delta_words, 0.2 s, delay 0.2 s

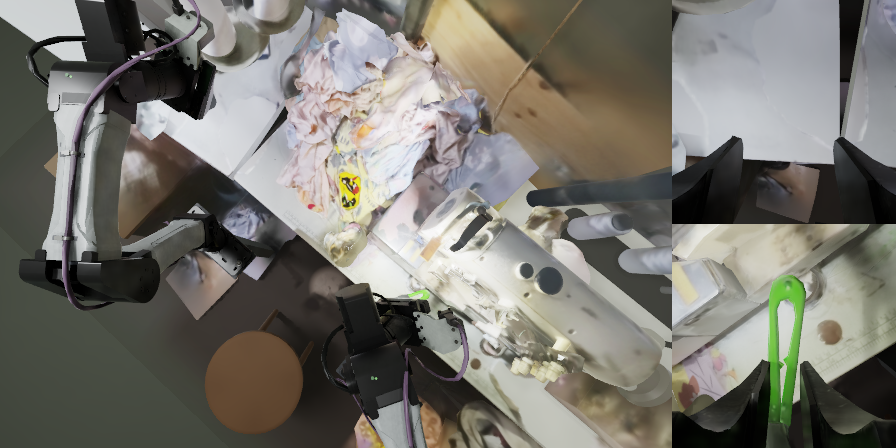R 152 650 -77, 68 66 33, 27 19 -94, 17. L -262 580 337, 28 78 56, 83 10 -55, 52. Camera 806, 1 99 13, 100 -1 0

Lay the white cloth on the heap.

R left 30 up 6 away 27 tipnear 5 ccw 3 tipright 9 close 17 L left 42 down 40 near 3 tipnear 4 cw 1 tipleft 5 open 1
